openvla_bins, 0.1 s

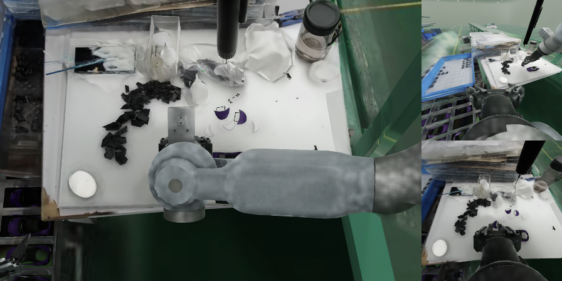R -44 -2 1005, -1 -18 98, 100 0 1, 17. L -342 138 854, 21 -54 81, 97 25 -8, 102. Camera 991, 0 -33 -94

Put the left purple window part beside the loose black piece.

134 134 122 128 128 128 25 128 128 128 128 128 128 255
